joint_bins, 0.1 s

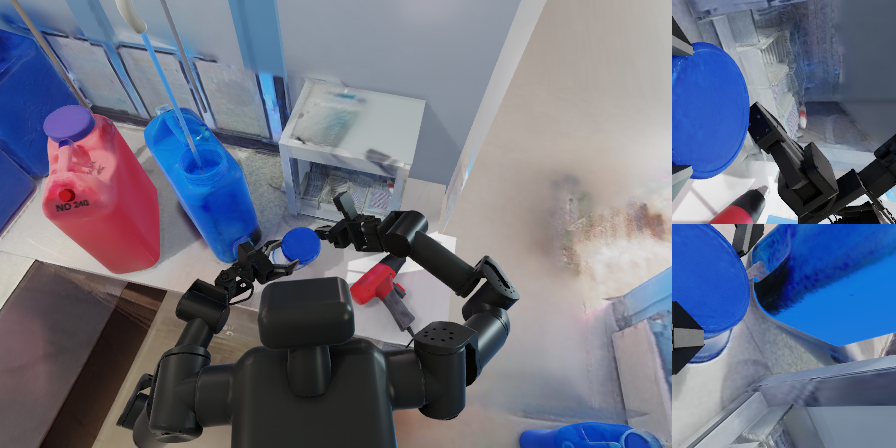R joints -42 -44 50 -106 -75 46 -3, 493 -31 120, 42 70 -58, 72 -64 -26, 0. L joints 6 31 -16 -119 21 23 -30, 436 67 112, 55 -80 -24, -82 -57 2, 78. Camera -125 -37 1185, 52 -4 -85, -8 -100 0

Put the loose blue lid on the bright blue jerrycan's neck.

125 134 116 126 119 143 119 0 123 131 135 118 136 143 128 183
